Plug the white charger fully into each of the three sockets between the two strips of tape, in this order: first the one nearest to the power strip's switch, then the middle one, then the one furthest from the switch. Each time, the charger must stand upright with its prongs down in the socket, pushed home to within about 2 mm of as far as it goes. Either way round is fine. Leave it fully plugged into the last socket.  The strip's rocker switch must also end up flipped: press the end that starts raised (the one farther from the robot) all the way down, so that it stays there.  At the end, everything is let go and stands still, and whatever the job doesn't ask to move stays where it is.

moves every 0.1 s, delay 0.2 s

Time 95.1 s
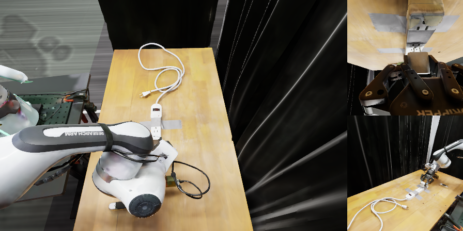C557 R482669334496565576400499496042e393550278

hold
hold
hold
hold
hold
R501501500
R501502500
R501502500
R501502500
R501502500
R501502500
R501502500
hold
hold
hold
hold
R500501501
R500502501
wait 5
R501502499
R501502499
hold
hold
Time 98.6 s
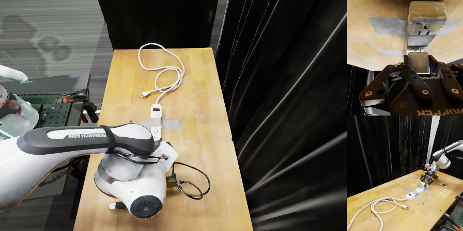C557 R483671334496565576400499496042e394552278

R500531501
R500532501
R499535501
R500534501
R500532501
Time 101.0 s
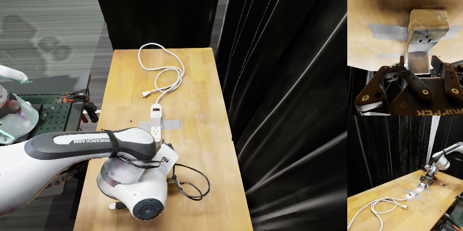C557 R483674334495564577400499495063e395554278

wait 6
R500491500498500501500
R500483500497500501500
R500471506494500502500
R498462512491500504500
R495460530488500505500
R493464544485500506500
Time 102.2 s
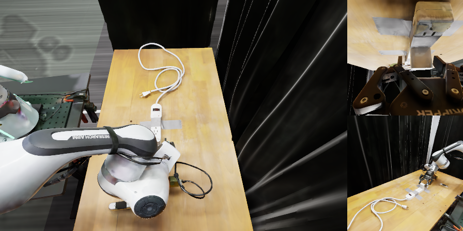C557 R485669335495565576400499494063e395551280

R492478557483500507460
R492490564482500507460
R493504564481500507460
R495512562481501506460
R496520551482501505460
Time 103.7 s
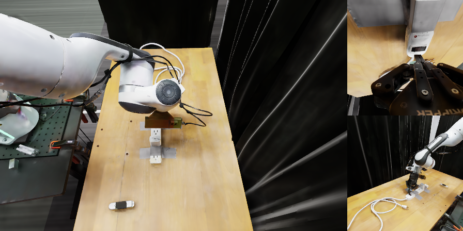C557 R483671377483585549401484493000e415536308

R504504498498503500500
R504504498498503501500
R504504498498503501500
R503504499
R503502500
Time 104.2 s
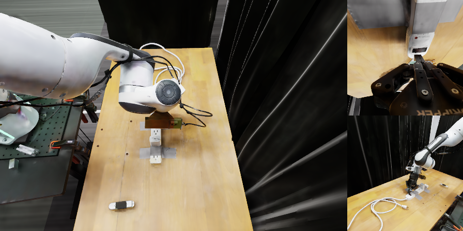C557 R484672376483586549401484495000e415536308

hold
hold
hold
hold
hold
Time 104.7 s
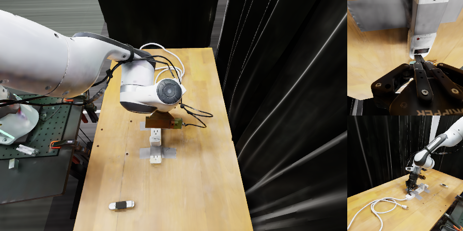C557 R484672376484586548401483497000e416536309

hold
R500501500
hold
R500502500
R500503500
R500504500
R500504501
R501505502
R501505502
R501506503
R501507503
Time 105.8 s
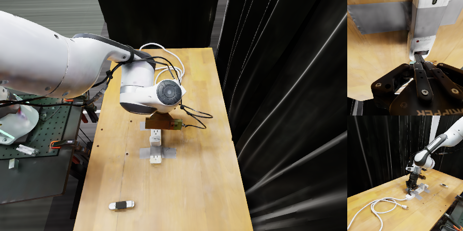C557 R484673375484587547401483497000e416536309

R502508503
R502509503
R502511503
R502514503
R501512503
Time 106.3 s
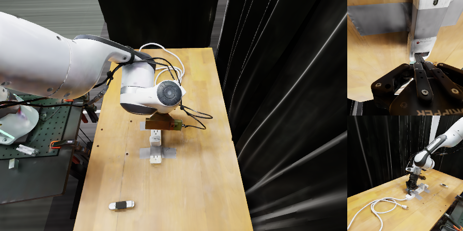C557 R484674375483587547402483497000e416537309

R501512503
R500512502
R500512502
R499512502
R499512502
R499512502
R499512502
R499512502
R499498501
R499485500500500500500
R499475500
R499466500
R496462499500500501540
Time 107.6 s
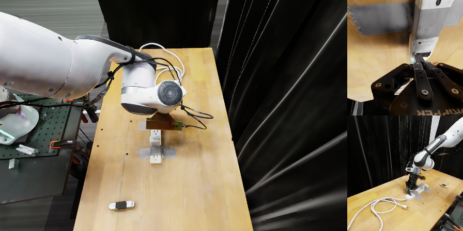C557 R485673376484587547401484497000e416536309

R491462498500500502540
R488471498501500502540
R486480499501500503540
R486488499502500503540
R486491501502500503531
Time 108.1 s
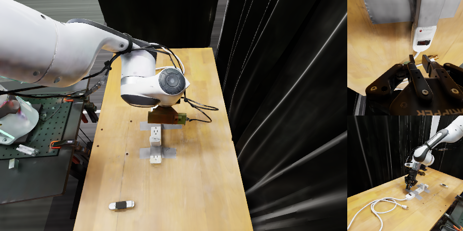C557 R488664375486588545401486497033e413531310

R487492501502500503522
R488492501502500503513
R490492500502500502505
R494494500
R496496499
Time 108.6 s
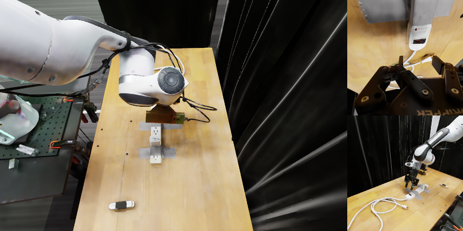C557 R485663376484587547401483497059e412530310

R498498500
hold
hold
R502501500
R502501500
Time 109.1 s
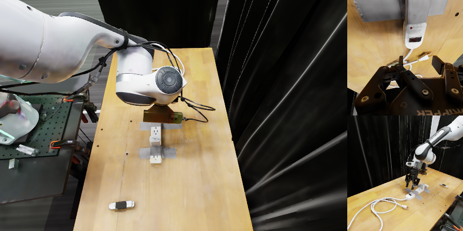C557 R484661375483587547402483497059e411529309

R502501500
R502501500
R502501500
R502501500
R502501500
R502501500
R502501500
R502501500
R502501500
R502501500
R502501500
R501502501
R501502501
R500502501
R500502501
R500502501
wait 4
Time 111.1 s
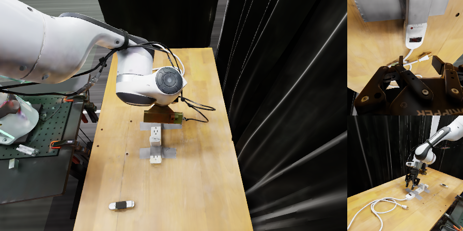C557 R484662375483586547402483497059e411529309

hold
hold
hold
hold
hold
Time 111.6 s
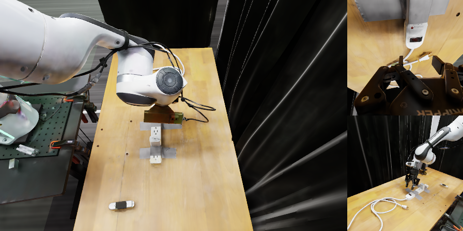C557 R484662376483586547402483497059e411529309

done
